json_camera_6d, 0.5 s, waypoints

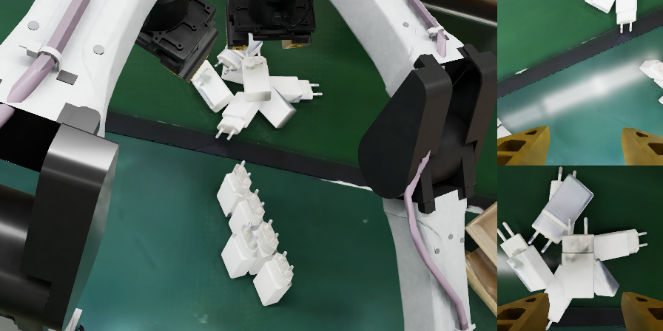R 21 -166 850, -8 28 96, 99 -5 9, 48. L -94 -118 640, -15 29 95, 84 54 -3, 47. Camera 704, 27 -55 -79
{"right": {"position": [0.021, -0.166, 0.850], "rotation": [-0.074, -0.958, 0.277, 0.994, -0.049, 0.094], "gripper": 0.048}, "left": {"position": [-0.094, -0.118, 0.640], "rotation": [0.517, -0.794, 0.321, 0.843, 0.537, -0.029], "gripper": 0.047}}

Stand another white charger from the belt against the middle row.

{"right": {"position": [0.019, -0.158, 0.865], "rotation": [-0.074, -0.958, 0.277, 0.996, -0.058, 0.065], "gripper": 0.049}, "left": {"position": [-0.099, -0.128, 0.637], "rotation": [0.457, -0.835, 0.305, 0.879, 0.477, -0.009], "gripper": 0.048}}
